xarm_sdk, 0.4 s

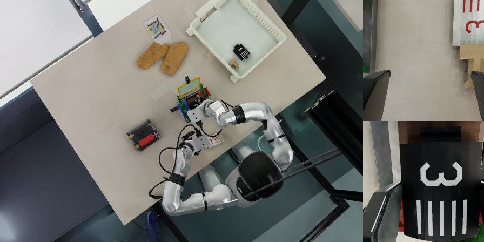R 352 -1 127, 39 13 -91, 92 -7 38, 50. L 243 83 78, 15 -55 -82, -97 9 -24, 60. Camera 188 191 1474, 11 -7 -99, -55 -84 0
right.set_servo_cartesian([352.0, -1.4, 127.1, 157.2, -8.3, 89.3])
right.set_gripper_position(518)
left.set_servo_cartesian([242.9, 83.2, 78.1, -164.0, -31.2, -103.9])
left.set_gripper_position(622)

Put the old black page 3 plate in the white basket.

right.set_servo_cartesian([348.0, -30.9, 179.5, 155.5, -15.8, 85.6])
right.set_gripper_position(405)
left.set_servo_cartesian([203.3, 58.6, 60.5, -181.1, -32.8, -96.1])
left.set_gripper_position(752)
